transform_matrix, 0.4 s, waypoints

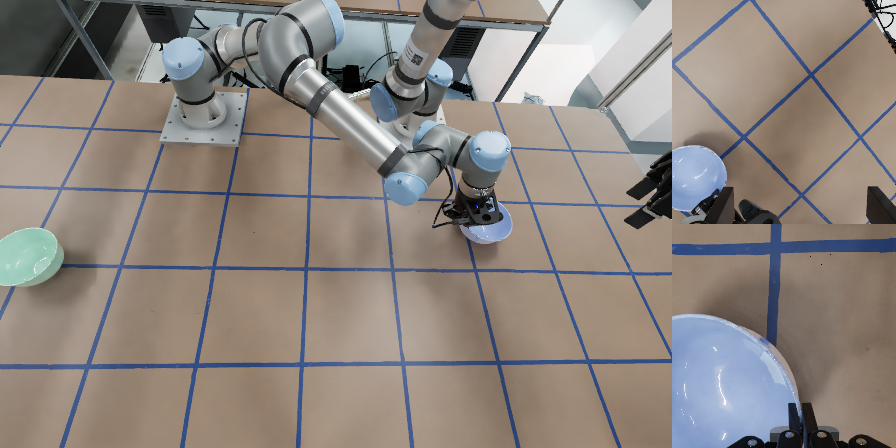R 426 435 68, -2 24 -97, 6 -97 -24, 4. L 607 520 424, 18 -16 -97, 73 -64 24, 87. Camera 861 7 820, -48 8 -87, 2 100 8
right matrix: 0.998 0.064 -0.021 0.426 0.067 -0.969 0.240 0.435 -0.005 -0.241 -0.971 0.068; gripper: 0.004
left matrix: 0.655 0.733 0.183 0.607 0.756 -0.635 -0.159 0.520 -0.001 0.243 -0.970 0.424; gripper: 0.087

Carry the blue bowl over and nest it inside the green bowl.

right matrix: 0.998 0.064 -0.020 0.426 0.067 -0.968 0.241 0.436 -0.004 -0.242 -0.970 0.164; gripper: 0.000
left matrix: 0.654 0.734 0.183 0.607 0.756 -0.634 -0.161 0.519 -0.002 0.244 -0.970 0.424
